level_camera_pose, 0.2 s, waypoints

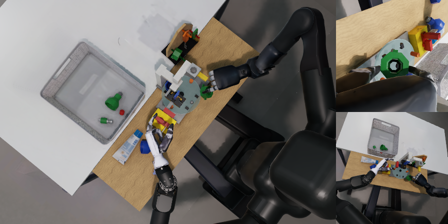R 162 1228 214, -50 78 -38, -69 -62 -37, 46, tips -30 90 162, -35 153 177, -32 94 110, -52 98 108, -68 101 103. L -12 1157 85, 59 -9 80, -81 0 59, 58, tips -7 102 161, -6 181 165, 9 105 109, 27 109 111, 48 115 108. Camera 1351, 0 99 10, 100 0 0
R540807304450578462431438463046t500500500i500500500m500500500r500500500l500500500 L497789271559491580419500559058t500500500i500500500m500500500r500500500l500500500

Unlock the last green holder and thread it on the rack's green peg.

R538804311439573470437432462000 L497789271558492581419500559061t500502500i500499500
